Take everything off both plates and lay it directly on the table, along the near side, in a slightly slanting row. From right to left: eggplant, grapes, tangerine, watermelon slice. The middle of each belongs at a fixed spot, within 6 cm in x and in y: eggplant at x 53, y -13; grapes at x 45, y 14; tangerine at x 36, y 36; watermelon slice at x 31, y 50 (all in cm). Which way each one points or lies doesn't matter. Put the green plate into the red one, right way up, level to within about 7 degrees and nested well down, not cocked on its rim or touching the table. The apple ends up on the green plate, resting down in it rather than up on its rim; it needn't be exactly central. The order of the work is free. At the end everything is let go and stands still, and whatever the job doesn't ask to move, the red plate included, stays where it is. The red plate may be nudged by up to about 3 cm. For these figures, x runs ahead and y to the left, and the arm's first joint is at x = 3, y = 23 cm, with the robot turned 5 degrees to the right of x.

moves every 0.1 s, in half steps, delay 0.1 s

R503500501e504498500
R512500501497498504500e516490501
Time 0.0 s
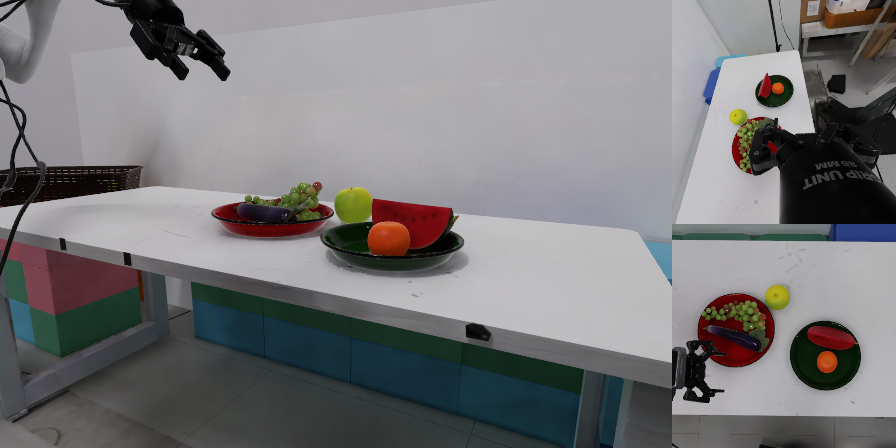C512 R450489433564571470452507413084e334469487

R525502501496496509500e533476503
R538506499496496513500e554464504
R550508497497494515500e569456503
R561514496497492520500e586450501
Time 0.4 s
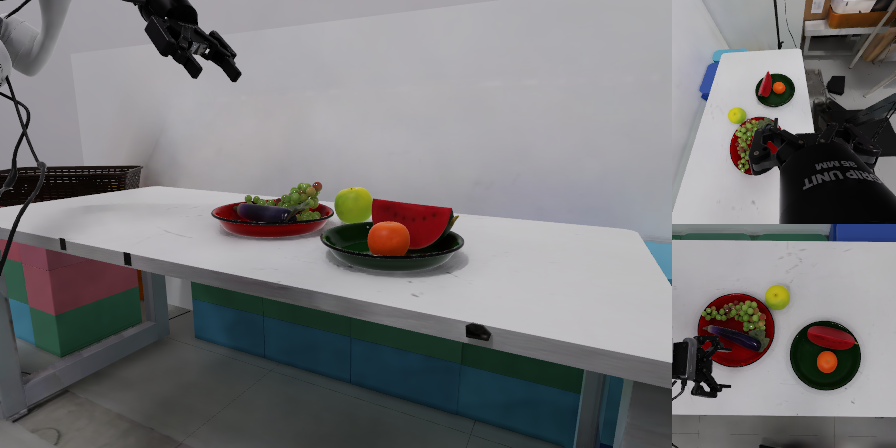C512 R455489434560574470455501411084e341465488

R568520492496492522500e601446495
R577526488495490525500e612446490
R585532486497488529500e624446484
R589540481499488530500e635448474
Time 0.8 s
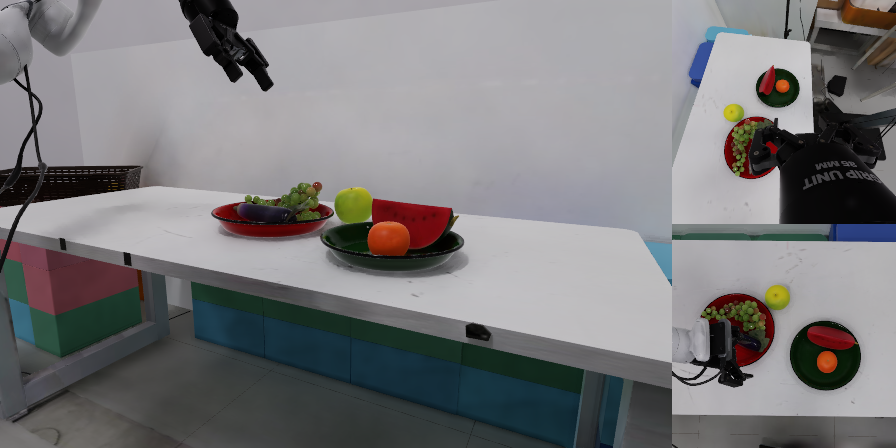C512 R470492433550582472464490407084e360455486

R591550476499486530500e637454466
R589558472501484529500e640462458
R587562469506484529500e642468448
R584566466507484528500e643474438
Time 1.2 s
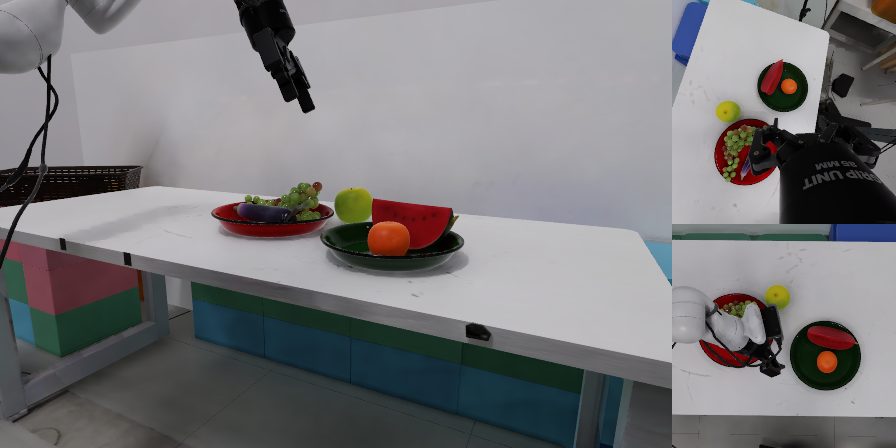C512 R488502430536591477479484404084e387446479

R579570462509484527500e638482432
R574570460510482524500e631490426
R567568459511484521500e620498423
R558566459512486519500e609504424
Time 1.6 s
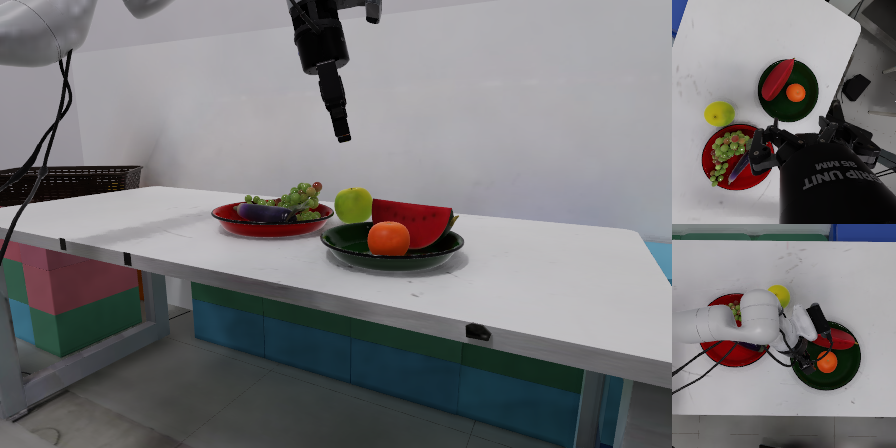C512 R504515424522597487496487401084e413443466

R550562461513488516500e597508426
R542556463512490514500e583508429
R533548467510490511500e568510436
R527538473509492509500e552510449
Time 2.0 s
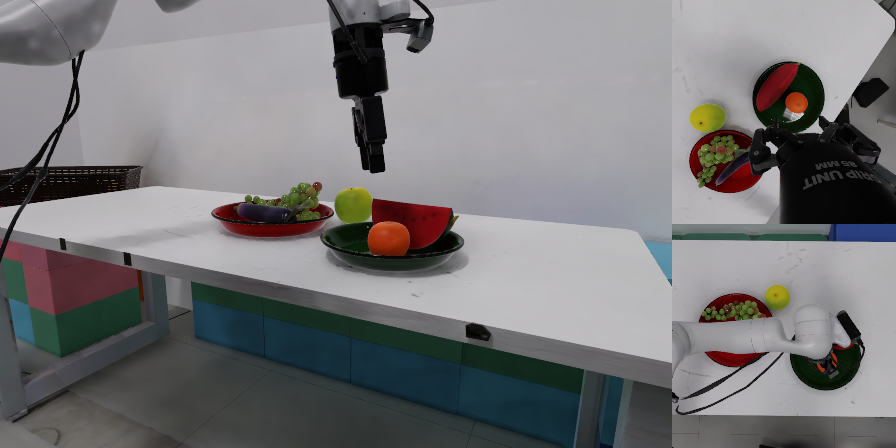C512 R514527418512599496507495400084e431444452

R517528480508496507500e540508459
R511518486506498504500e521504476
R504508494e507502492
hold
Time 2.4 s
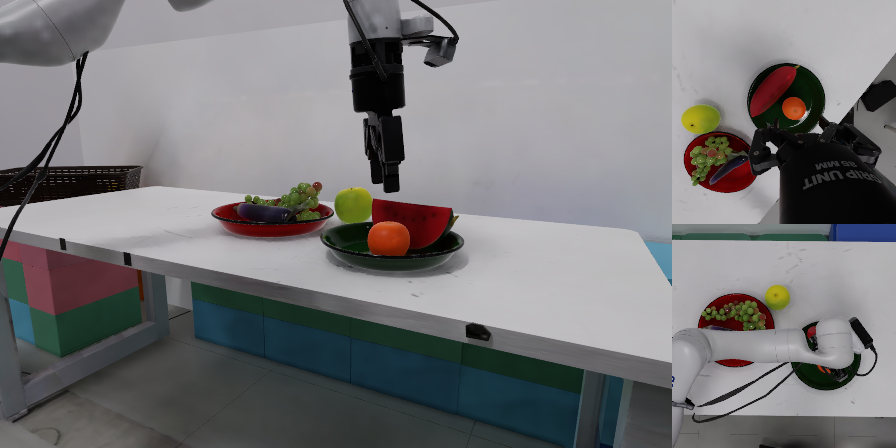C512 R518531415509600501510501401084e439445445

hold
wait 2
R503530501
R507556501
R505566502
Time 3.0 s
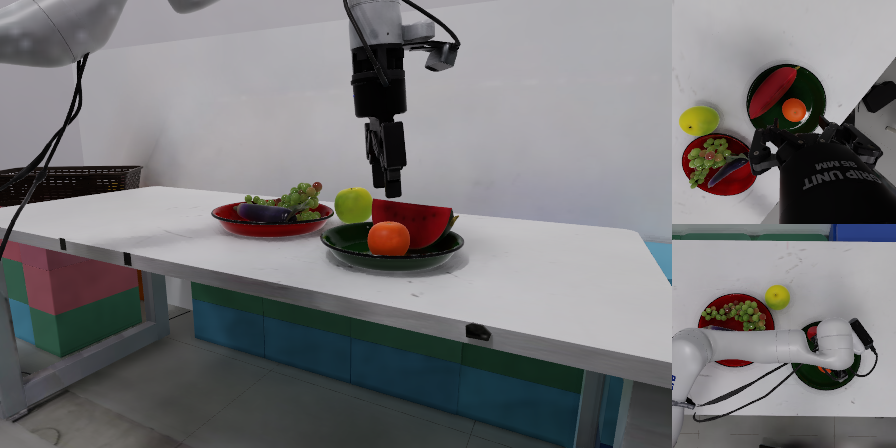C512 R518535415509600502510501401084e439447445

R501540502
R501532502
R504532503
R501534502
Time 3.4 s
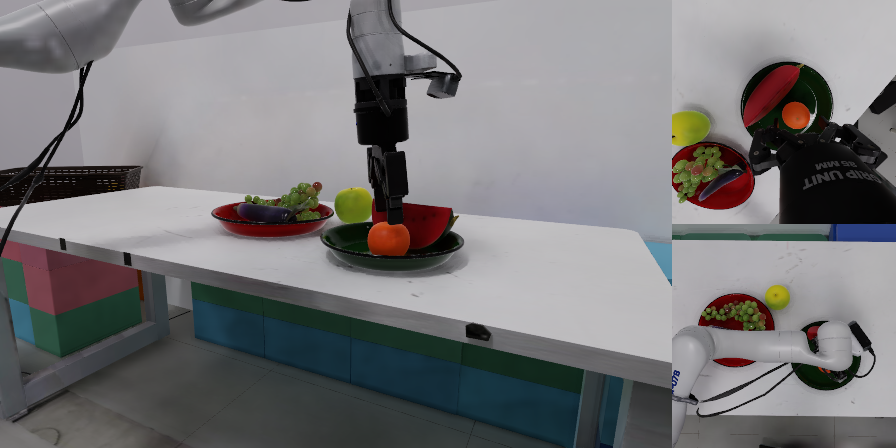C512 R519544415509600502510501401084e441451447

R501526502
R501520502
R501518502
R501514502
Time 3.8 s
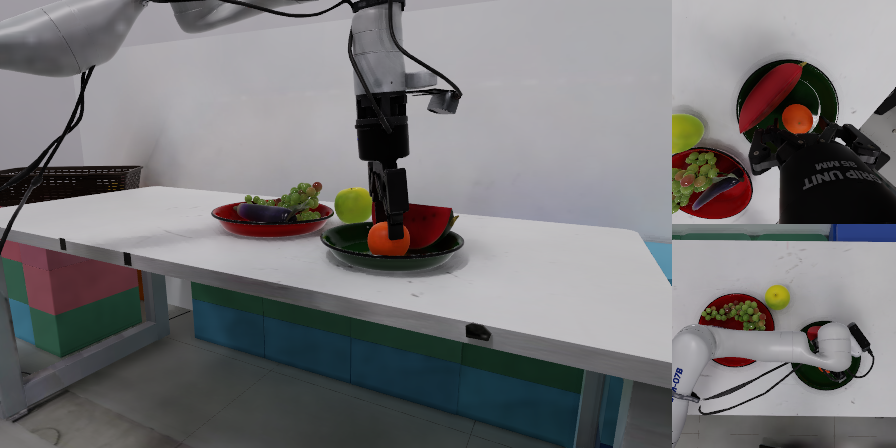C512 R520549415509600502510501401084e442453448

R498512501
R498512501
R501512502
R501512502
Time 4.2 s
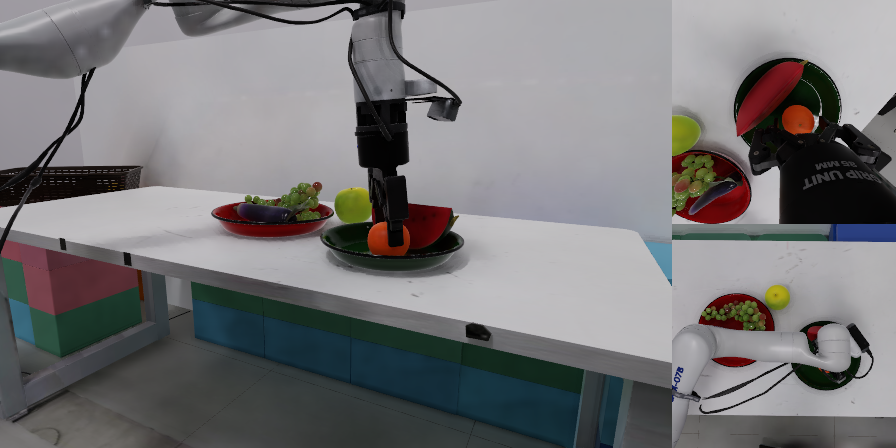C512 R520551415509600502510501401084e442455449

R500508500
hold
hold
hold
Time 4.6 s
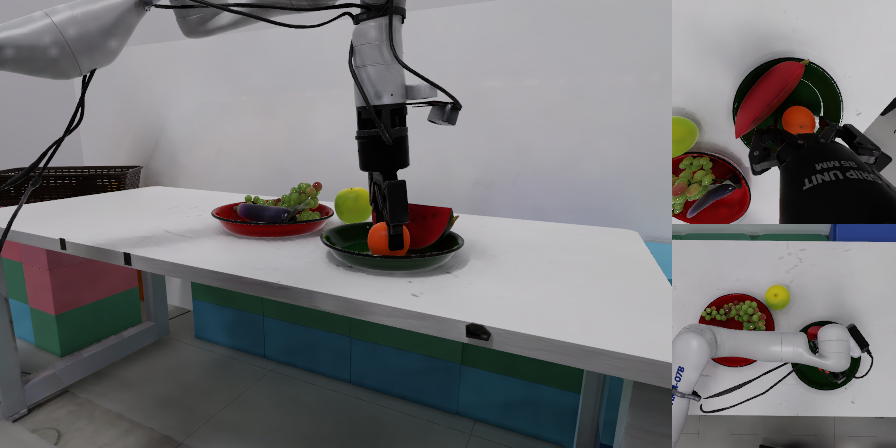C512 R520553415509600502510501401084e442455449

hold
R501500502500500500460
R501500502500500500460
R500500500500500500460
R500502500500500500460
